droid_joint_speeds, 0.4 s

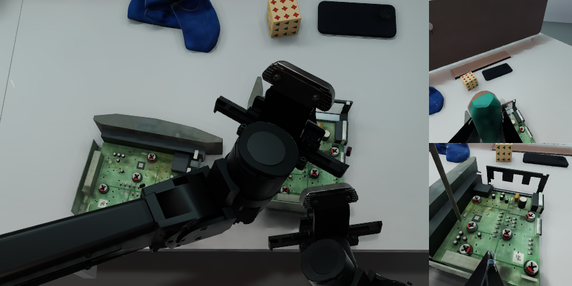R joints 59 68 9 27 46 25, 235 -142 56, 89 13 -44, 14 -99 -1, 0. L joints -66 93 77 -1 -33 -6, 301 -102 280, 81 -50 -31, -53 -85 -2, 20. Camera 11 -2 847, 38 2 -93, 0 -100 -2

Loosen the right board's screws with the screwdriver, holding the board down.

[-0.01, -0.02, 0.00, -0.04, -0.02, 0.00, 1.00, 0.24, -0.07, -0.11, 0.06, 0.69, 0.20, 1.00]
